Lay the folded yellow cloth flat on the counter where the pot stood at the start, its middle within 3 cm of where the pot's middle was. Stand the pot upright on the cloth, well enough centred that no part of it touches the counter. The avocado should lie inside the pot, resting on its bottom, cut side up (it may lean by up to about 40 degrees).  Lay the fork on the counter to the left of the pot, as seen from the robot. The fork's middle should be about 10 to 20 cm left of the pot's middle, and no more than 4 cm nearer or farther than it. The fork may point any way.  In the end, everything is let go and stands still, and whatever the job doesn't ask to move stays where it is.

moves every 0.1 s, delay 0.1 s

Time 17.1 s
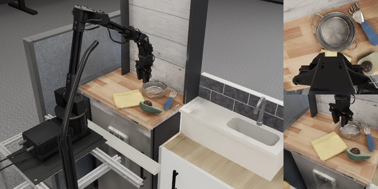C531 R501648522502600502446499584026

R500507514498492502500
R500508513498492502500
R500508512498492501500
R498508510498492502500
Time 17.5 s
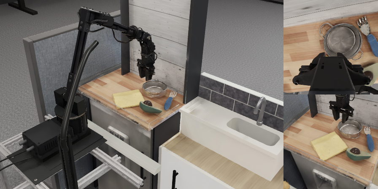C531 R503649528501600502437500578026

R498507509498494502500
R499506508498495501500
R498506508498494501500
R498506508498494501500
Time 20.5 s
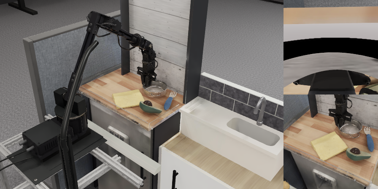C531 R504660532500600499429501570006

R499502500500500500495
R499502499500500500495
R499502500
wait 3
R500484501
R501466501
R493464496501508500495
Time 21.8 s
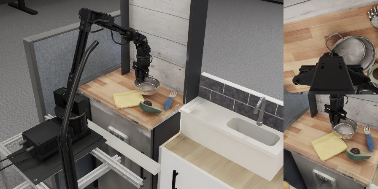C531 R496652528497600497445501584006

R473492487501517499496
R485492493501509498496
R488496495501508498496
R488501494501511498496
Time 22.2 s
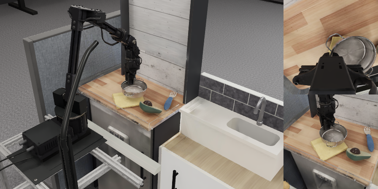C531 R487652524496600497464501593006

R487502492500510499496
R493503496501505499496
R499504500
R502504501
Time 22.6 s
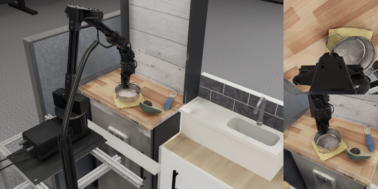C531 R483655522497600498474501596006

R501504500
R501504500
R501504500
R502504500
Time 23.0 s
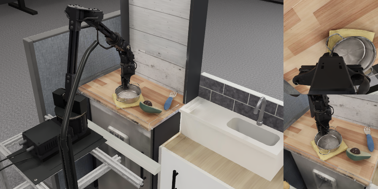C531 R483657522499600501474499596006

R501503500
R501502501499500499522
R502501500499500499522
R501500500499500500516
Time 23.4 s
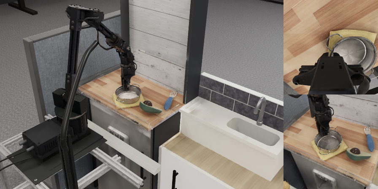C531 R483658522499600500474499597024

R501497501
R502497500
R502498500
R501498500
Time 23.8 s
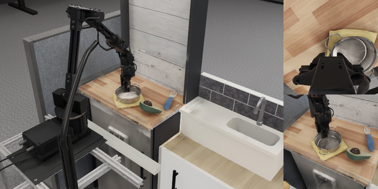C531 R483658522499600500474500596026

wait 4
R501489501
R501479503
R501474502
R502471503
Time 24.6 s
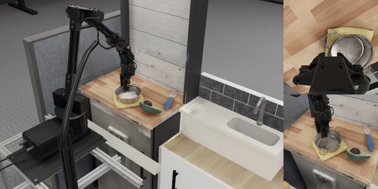C531 R483656521497600497474502596026

R511479491497505501500
R520487479492509504500
R518493481493508504500
R524496478493511504518
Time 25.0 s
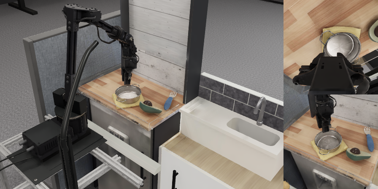C531 R485648518494599491478507597026

R525498473490512505518
R519498480493509504510
R520500478492510504500
R522501473489512506500
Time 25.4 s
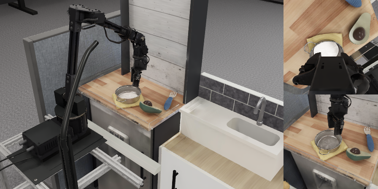C531 R493646509487597482490517598043

R518501480492510504500
R517502480493509504500
R517501480492509505500
R517502481492509505500
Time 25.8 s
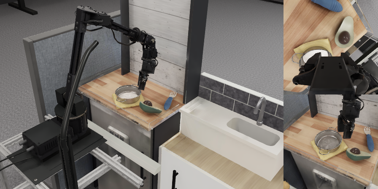C531 R500646502479594472500528596043

R513502486495507503500
R509505489496506502500
R508506490496505502500
R507506490496505503500
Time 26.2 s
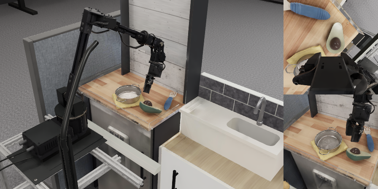C531 R503647498474592469505533594043

R506505491496505503500
R506505493497504502500
R506505493497504502500
R505504493497504502500
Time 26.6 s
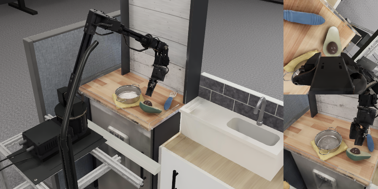C531 R505649495470589466509538592043

R505504493497504502500
R503503495498502501500
R502502497
hold
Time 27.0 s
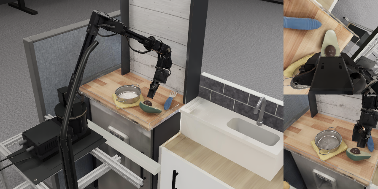C531 R507649494468588465511541591043

hold
hold
hold
hold
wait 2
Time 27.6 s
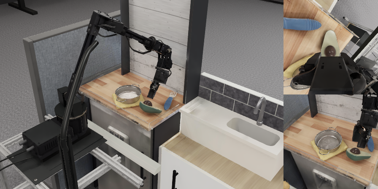C531 R507650493468588465511541591043

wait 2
R498505498
R496510497
R496511496
R497509497
R498507498
